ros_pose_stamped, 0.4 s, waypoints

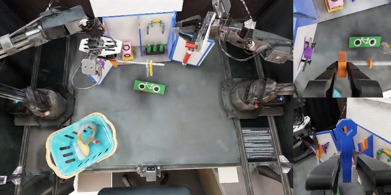R 169 -97 356, 40 89 -20, 87 -44 -21, 15. L 133 136 232, -4 -17 -99, -21 -96 17, 14. Camera -182 14 814, 25 -1 -97, -5 -100 -1
right_pose: {position: {x: 0.1693, y: -0.0969, z: 0.3563}, orientation: {x: -0.693, y: -0.348, z: -0.489, w: 0.399}}
right_gripper: {position: 0.0149}
left_pose: {position: {x: 0.1330, y: 0.1365, z: 0.2324}, orientation: {x: 0.990, y: -0.109, z: -0.012, w: 0.085}}
left_gripper: {position: 0.0136}

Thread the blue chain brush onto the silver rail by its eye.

right_pose: {position: {x: 0.1315, y: -0.0983, z: 0.3197}, orientation: {x: -0.657, y: -0.384, z: -0.500, w: 0.413}}
right_gripper: {position: 0.0000}
left_pose: {position: {x: 0.1330, y: 0.1365, z: 0.2323}, orientation: {x: 0.990, y: -0.110, z: -0.013, w: 0.085}}
left_gripper: {position: 0.0000}
